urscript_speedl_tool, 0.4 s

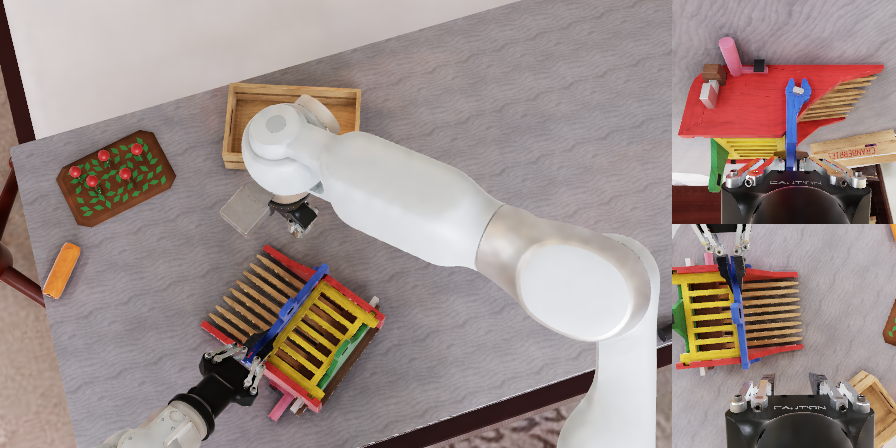R -74 1184 412, -7 100 6, -74 -9 66, 41. L -93 1273 271, 52 50 69, -80 -1 60, 11. Camera 1458, 0 95 33, 100 0 0

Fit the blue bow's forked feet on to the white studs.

speedl(in_tool([0.000, 0.000, 0.000, 0.00, 0.00, 0.00]), a=5) # right
rq_move(149) # right
speedl(in_tool([0.002, -0.005, 0.000, 0.00, 0.00, 0.00]), a=5) # left
rq_move(200) # left
